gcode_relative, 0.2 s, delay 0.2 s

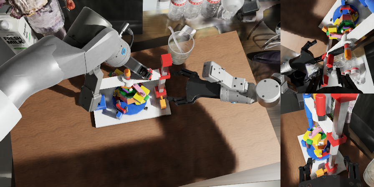R 441 -144 212, 42 83 -37, 90 -43 6, 71. L 452 -50 352, 4 -38 -93, 80 57 -20, 29. Camera 169 19 1042, 31 -7 -95, -23 -97 0

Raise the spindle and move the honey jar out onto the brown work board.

T1 G91 G1 X-5.0 Y16.0 Z-10.5 A2.0 B-0.7 C-5.8 S72.3
T2 G91 G1 X1.2 Y6.7 Z2.0 A-0.5 B5.7 C11.6 S27.5
